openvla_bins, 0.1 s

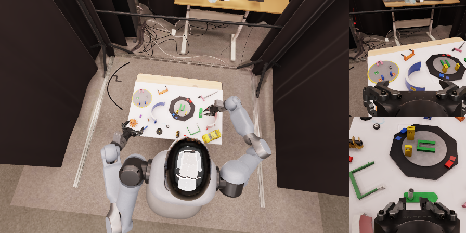R 242 -27 1418, -51 21 83, 10 -95 30, 27. L -253 44 1171, 32 -52 79, 92 37 -14, 103. Camera 1400, 1 -31 -95

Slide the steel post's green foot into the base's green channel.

126 130 131 127 128 127 65 128 128 128 128 128 128 255
